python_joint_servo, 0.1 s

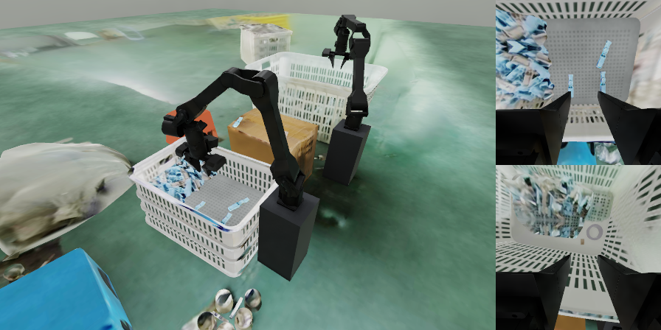R joints -55 122 124 -82 4 24, 246 -680 448, 4 -18 -98, -98 -19 -1, 40. L joints 13 109 70 -53 6 101, 320 368 296, -1 -11 -99, -100 -4 2, 41. Camera -222 835 841, 48 -65 -59, -81 -59 0
right.servo_j([-0.962, 2.134, 2.170, -1.433, 0.073, 0.413])
right.gripper.move(0.040)
left.servo_j([0.232, 1.903, 1.220, -0.926, 0.102, 1.763])
left.gripper.move(0.041)

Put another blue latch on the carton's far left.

left.servo_j([0.332, 2.115, 1.305, -0.819, 0.097, 1.885])
left.gripper.move(0.042)
